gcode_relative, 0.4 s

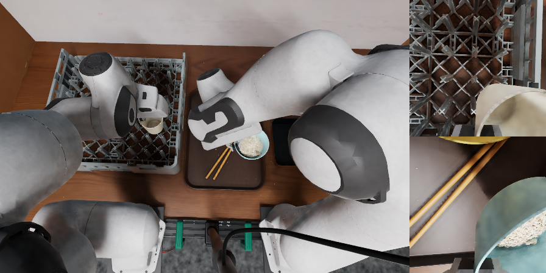R 255 -78 102, -50 -34 -79, 25 -94 25, 3. L 318 230 204, 0 -7 -100, 0 -100 7, 3. Camera 15 27 911, 32 0 -95, 0 -100 0

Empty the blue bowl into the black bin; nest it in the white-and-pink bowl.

T1 G91 G1 X9.8 Y-19.4 Z10.2 A6.1 B-0.3 C-2.4 S0.0
T2 G91 G1 X0.0 Y0.0 Z0.0 A0.0 B0.0 C0.0 S0.0
